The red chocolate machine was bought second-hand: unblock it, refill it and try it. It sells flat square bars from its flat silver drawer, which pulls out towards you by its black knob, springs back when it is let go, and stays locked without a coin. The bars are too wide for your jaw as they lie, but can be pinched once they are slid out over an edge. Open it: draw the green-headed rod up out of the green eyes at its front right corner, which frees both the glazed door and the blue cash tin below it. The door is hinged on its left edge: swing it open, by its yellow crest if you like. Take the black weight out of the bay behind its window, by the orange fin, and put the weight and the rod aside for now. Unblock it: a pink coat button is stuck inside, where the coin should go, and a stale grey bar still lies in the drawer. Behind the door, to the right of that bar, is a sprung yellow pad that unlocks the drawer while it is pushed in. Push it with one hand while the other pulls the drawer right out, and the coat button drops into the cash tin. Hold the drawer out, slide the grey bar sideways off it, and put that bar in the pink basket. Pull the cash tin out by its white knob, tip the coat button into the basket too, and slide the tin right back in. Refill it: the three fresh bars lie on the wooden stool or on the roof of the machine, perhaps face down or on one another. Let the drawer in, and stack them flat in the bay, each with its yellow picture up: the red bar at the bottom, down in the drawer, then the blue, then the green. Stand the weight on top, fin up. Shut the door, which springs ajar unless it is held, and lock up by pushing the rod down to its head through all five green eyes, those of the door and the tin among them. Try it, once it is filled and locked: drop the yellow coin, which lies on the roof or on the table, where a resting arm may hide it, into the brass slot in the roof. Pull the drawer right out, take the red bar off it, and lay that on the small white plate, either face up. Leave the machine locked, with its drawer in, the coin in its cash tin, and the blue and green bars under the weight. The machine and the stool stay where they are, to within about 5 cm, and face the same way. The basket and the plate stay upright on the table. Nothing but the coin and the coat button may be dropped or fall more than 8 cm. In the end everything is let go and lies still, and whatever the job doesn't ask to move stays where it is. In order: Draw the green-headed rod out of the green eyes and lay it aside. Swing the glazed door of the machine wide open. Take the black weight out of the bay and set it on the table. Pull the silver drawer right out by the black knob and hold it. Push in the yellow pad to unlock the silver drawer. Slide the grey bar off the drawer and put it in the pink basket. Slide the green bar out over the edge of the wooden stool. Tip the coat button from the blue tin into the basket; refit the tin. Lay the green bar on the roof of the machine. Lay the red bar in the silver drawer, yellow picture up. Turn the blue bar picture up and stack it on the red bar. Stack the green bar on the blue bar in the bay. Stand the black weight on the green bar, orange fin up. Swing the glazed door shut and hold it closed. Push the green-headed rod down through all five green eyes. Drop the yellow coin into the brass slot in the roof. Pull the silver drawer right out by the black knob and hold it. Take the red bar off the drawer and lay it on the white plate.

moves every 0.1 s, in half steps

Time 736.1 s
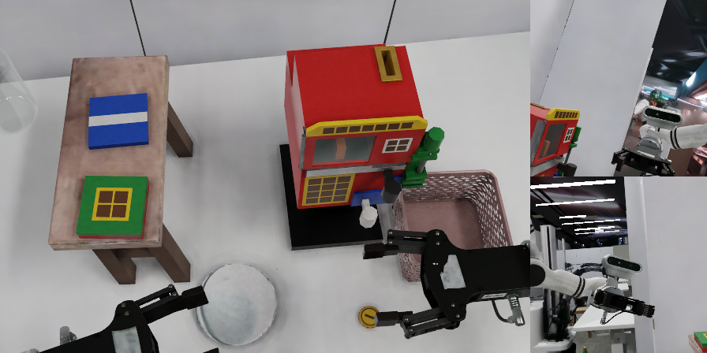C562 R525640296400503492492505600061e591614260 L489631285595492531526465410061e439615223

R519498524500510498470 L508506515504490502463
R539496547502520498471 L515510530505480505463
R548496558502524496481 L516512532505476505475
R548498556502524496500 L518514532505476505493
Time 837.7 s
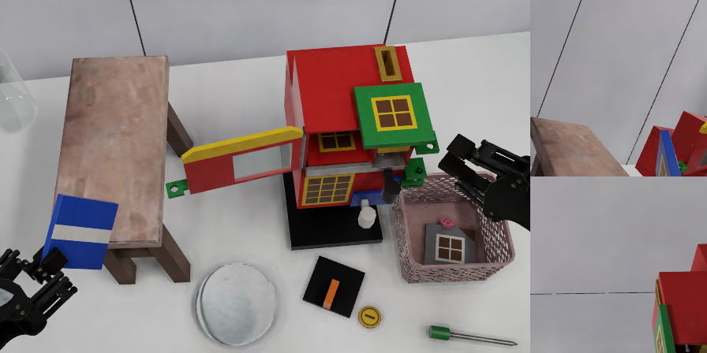C562 R545631327424501565501600500029e633592246 L451639305554512583581467452008e415591200

L502496498557512583493
L502494498555512581493
L504494498555512581493e513512491
L504494500557512583493
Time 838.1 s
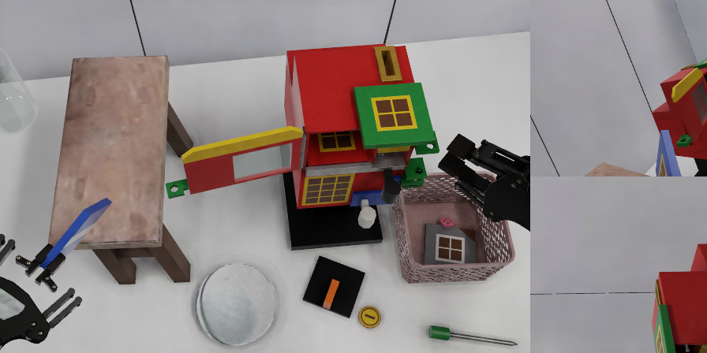C562 R545631327424501565501600500029e633592246 L451639305554512583573543446008e419594198

L504494500557512581493
L504494500557512581493
L504496498555512583493
L502498498555512583493
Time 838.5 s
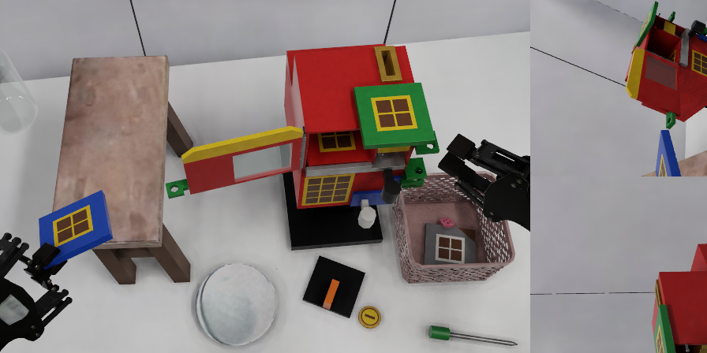C562 R545631327424501565501600500029e633592246 L451639305554512583522594472008e423598196

L502496498557512583493
L534494500531512544493
L564490501507512507493e496498502
L576486503502514496493e491496507
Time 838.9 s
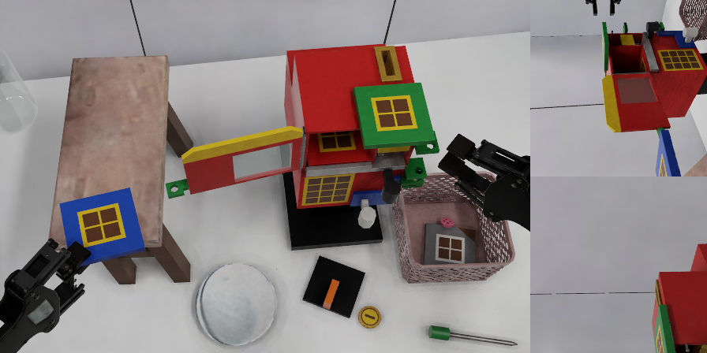C562 R545631327424501565501600500029e633592246 L458639305557512581493599490008e425600195

L570492506500512498493
L572492508500510498493
L575494509500510498493
L545494507
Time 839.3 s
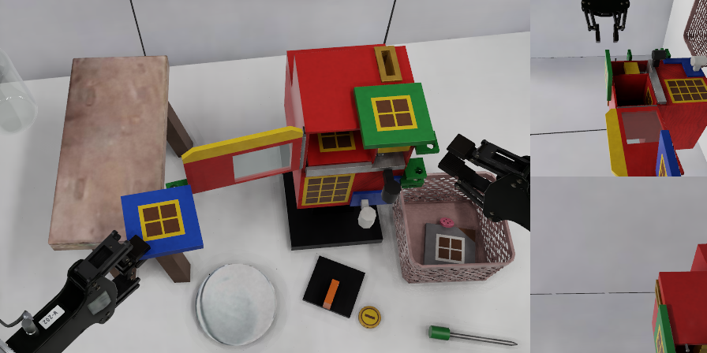C562 R545631327424501565501600500029e633592246 L472639306563512577493599490008e425601197

L545496509
L561500513500504498493
L579498511500508498493
L545498509
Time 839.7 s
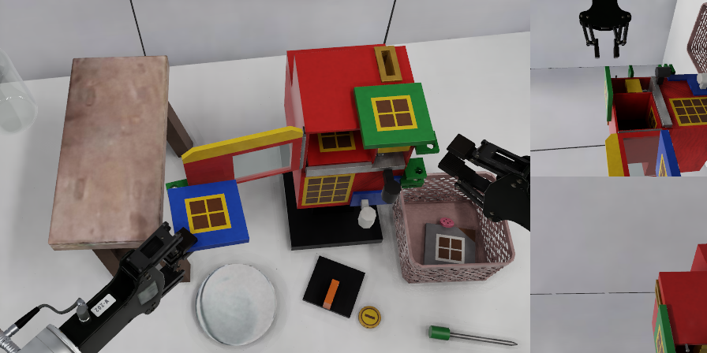C562 R545631327424501565501600500029e633592246 L484639308565513575492599490008e427604200

L545498509
L561502515500504498493
L579500517500508498493e506516533
L545498511e499508524
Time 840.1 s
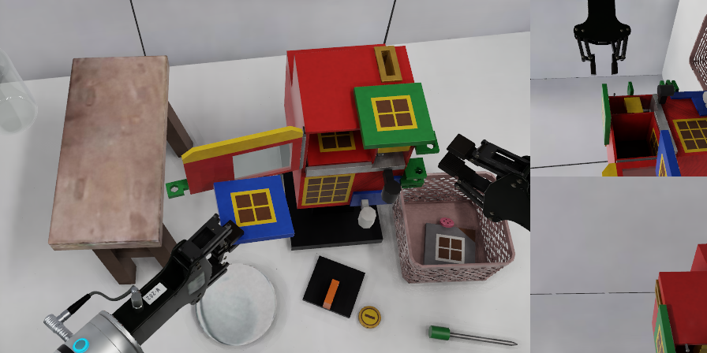C562 R545631327424501565501600500029e633592246 L494641311567514573491599489008e429607203

L545498511500504500493
L560502517500506500493
L573498517500510500493
L545498511
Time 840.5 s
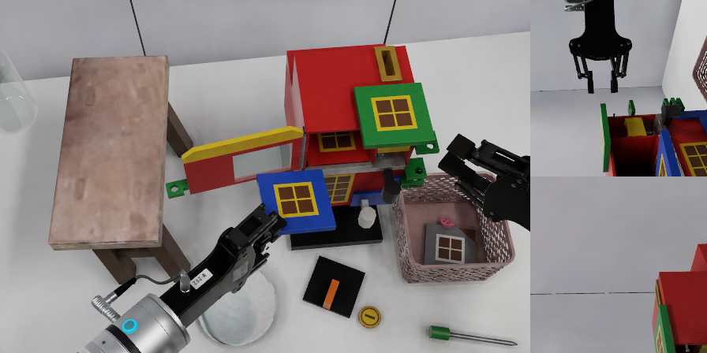C562 R545631327424501565501600500029e633592246 L505642314569515570490599488008e430609210

L535500510500504500493
L539498511500506500493
L539498509500506502493
L529500509500506502493
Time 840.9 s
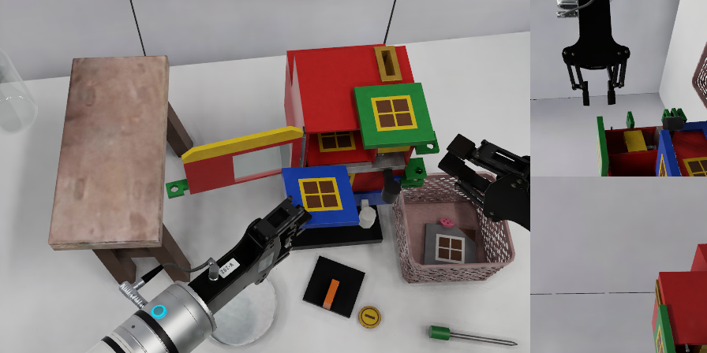C562 R545631327424501565501600500029e633592246 L511643316571517568488599488008e431610214

L526496505
L522496505
L520498502500504500493
L518498502
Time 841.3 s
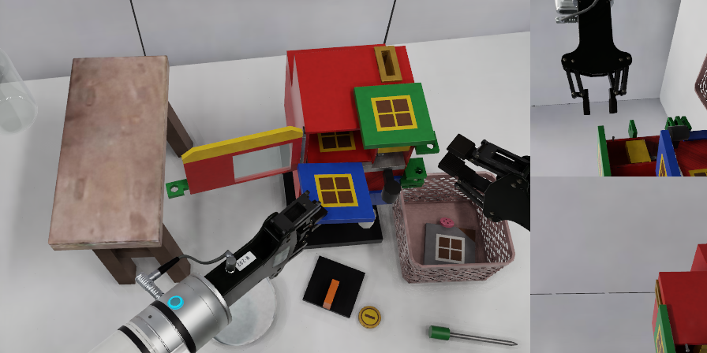C562 R545631327424501565501600500029e633592246 L515643317572518567487598488008e431611217

L516498502
L514500504498504500493
L516498502e496498518
L508498501
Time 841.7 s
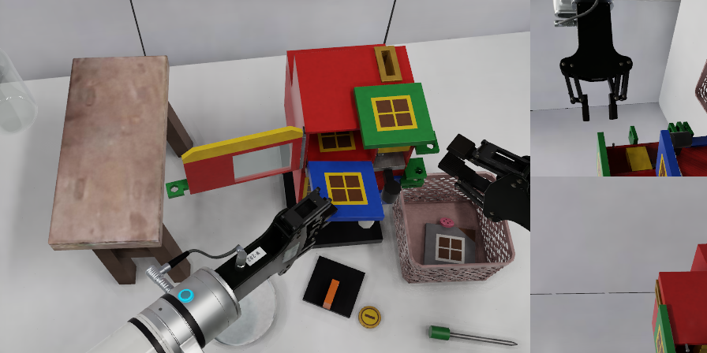C562 R545631327424501565501600500029e633592246 L517643318573518566487598487008e431610220

hold
hold
L502496498
L502496498
hold
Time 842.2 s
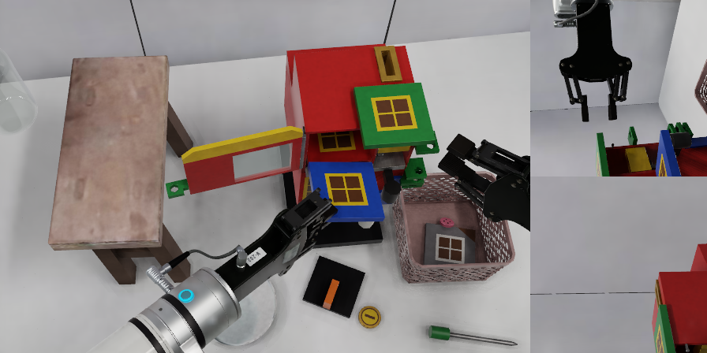C562 R545631327424501565501600500029e633592246 L517643318573518566487598487008e431610220

hold
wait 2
L500502518
L498504534500498500493
L497502544
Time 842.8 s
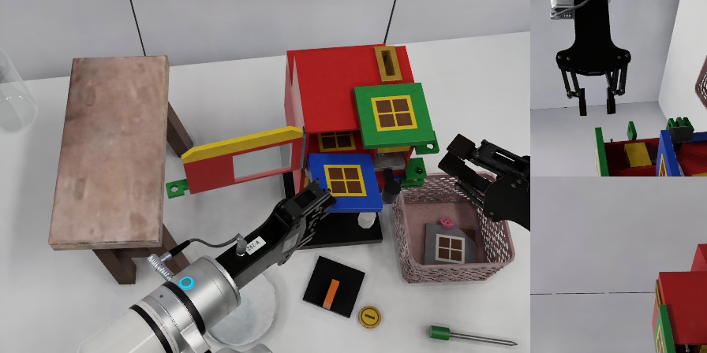C562 R545631327424501565501600500029e633592246 L517644322573519566486598488008e431611224

L499502544
L499500544
L499498544
L501496528
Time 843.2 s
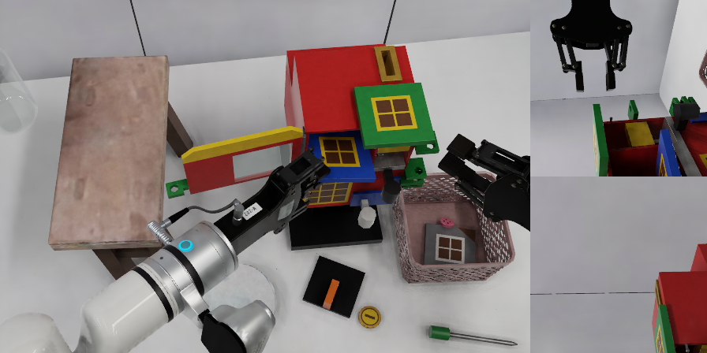C562 R545631327424501565501600500029e633592246 L516645330573519566486598487008e433611230

L503496512
L502500504500500498514
L500500502500498498513
L502500500500500500510
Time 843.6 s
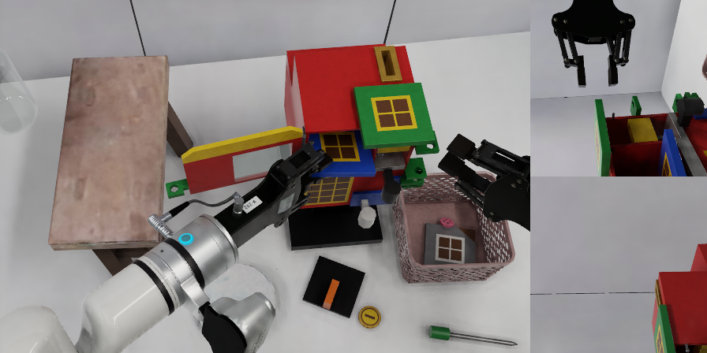C562 R545631327424501565501600500029e633592246 L516644332573518566487598488018e433611232

hold
hold
hold
hold
L500510498498496502500
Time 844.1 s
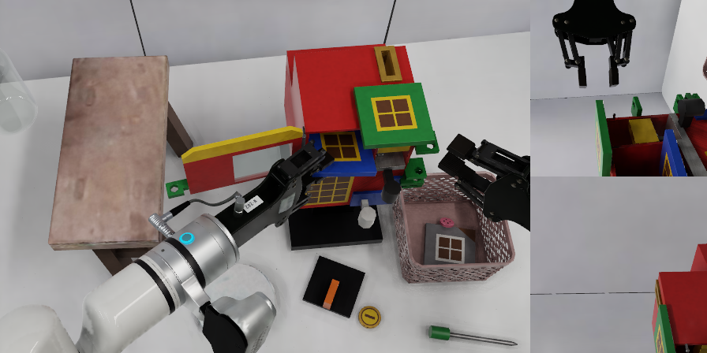C562 R545631327424501565501600500029e633592246 L516644332572518566487598488019e434611232

L499518494498494502500
L501520492496494502500
L501520494496494504500
L507508471495492505500
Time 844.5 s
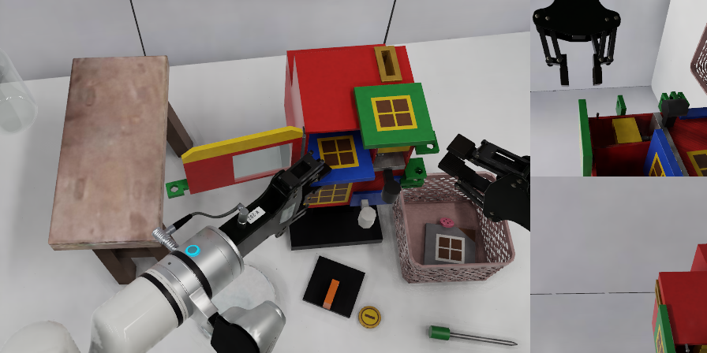C562 R545631327424501565501600500029e633592246 L516648330569522569485598484019e434612229

L514500445493490505500
L516502464493492505481
L510506497493490507481
L515498508495492505491
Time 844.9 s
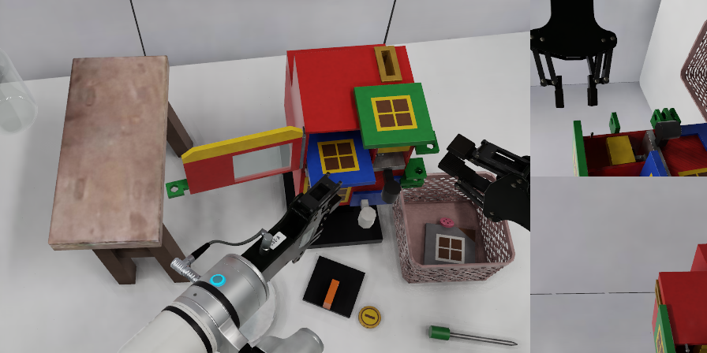C562 R545631327424501565501600500029e633592246 L520648324563528572482596479000e433611226

L522492505498494504500
L512498521498496504500
L508498539
L502498549
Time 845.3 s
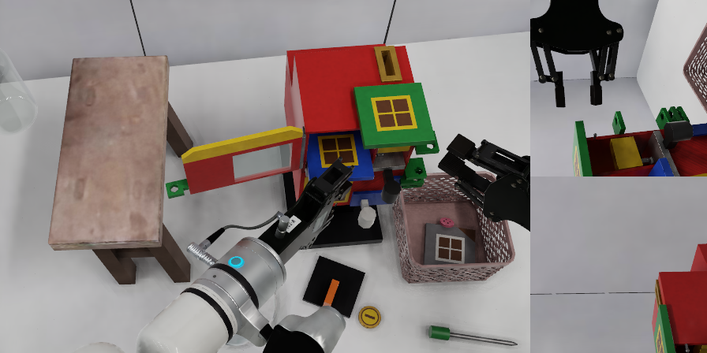C562 R545631327424501565501600500029e633592246 L522648329561530573481595477000e433610233

L503498547
L507496529
L505496513
L493490477498498498524
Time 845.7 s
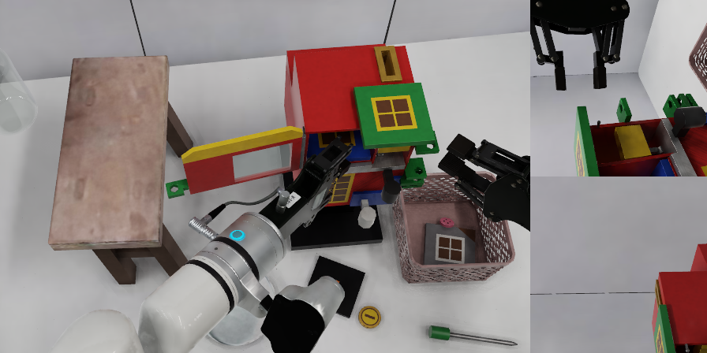C562 R545631327424501565501600500029e633592246 L522647334561530573481595477003e434609237

L478486449494496497524
L472492448492496499518
R487500511 L470512464480490498500
R473500523 L479522469470486495500
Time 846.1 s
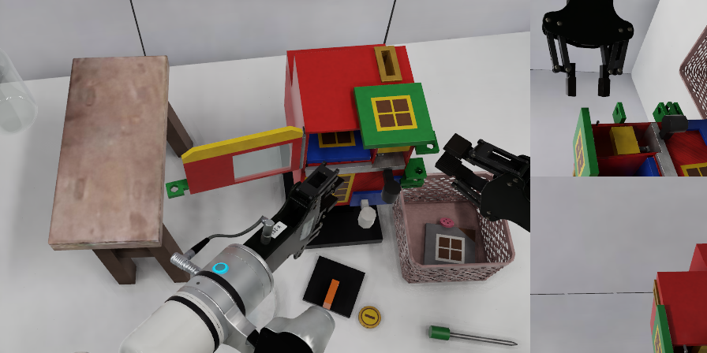C562 R544631328424501565501600499029e633592246 L518647324559536573486593466023e428606233

R471498525 L485524472466486496500
R475498521 L487524474466486496500
R480500518 L491514487456470465500e505504495
R482498516 L496504498443454435500
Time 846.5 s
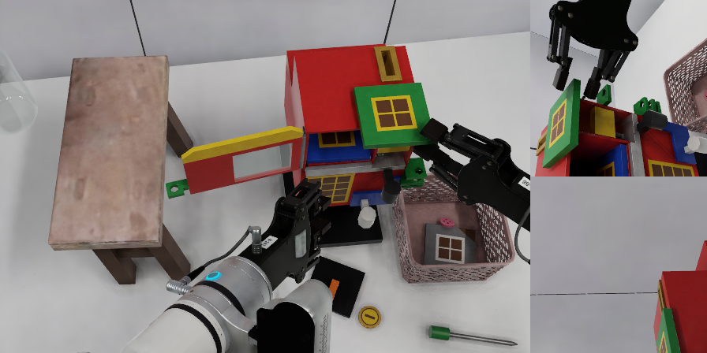C562 R539631332424501564501600499029e630594249 L516651320554547570511578439023e426605235

R489500509500500502470 L500500498441448423500
R496498504500500502470 L504500498441448423500
R500498502500500500483 L506512499455456452500
R500502502498500500493 L506524501471466487500
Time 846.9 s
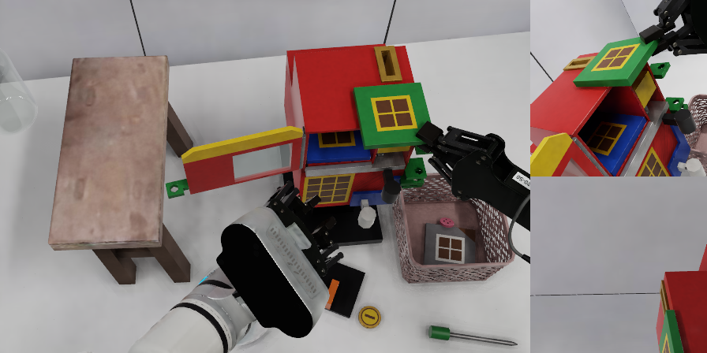C562 R538630333424501565500600500008e630595250 L516652320550551570560539430023e434612228

R500502502500500500493 L512528499476470495500
R500502500500500500493 L512528501476468495500
R502494486 L518532498476468495500
R501484474 L523538495478468495500
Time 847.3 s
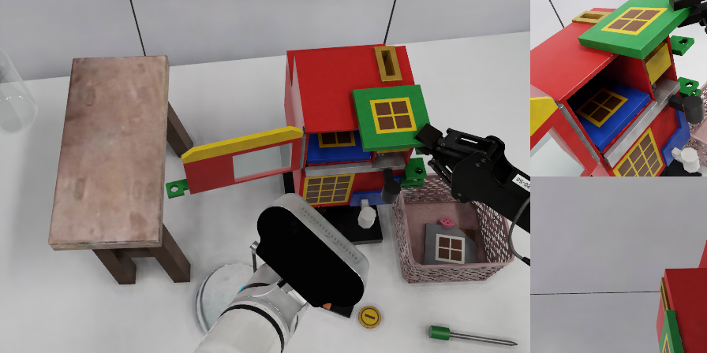C562 R538630331423501564500600499008e630595249 L518659320535562571576526440023e451618227

R506486452 L527542491480470496500e569512516
R509494437 L532544488482472496500e532496556
R509500443 L527530493488482501500
R488514462493502493493 L529534491492488501500
